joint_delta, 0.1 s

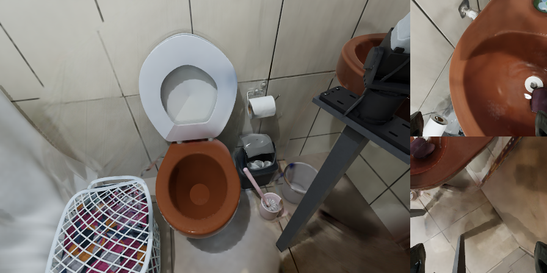R joints 32 63 80 -79 4 -7, 203 -93 1087, 43 18 -88, 59 -80 13, 87. L joints 39 73 61 -41 14 28, 285 388 1004, 60 19 -78, 16 -98 -11, 89. Camera -438 69 1122, 30 62 -72, 88 -48 -4

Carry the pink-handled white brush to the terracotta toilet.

R591479468519535514499 L566529441585566540499
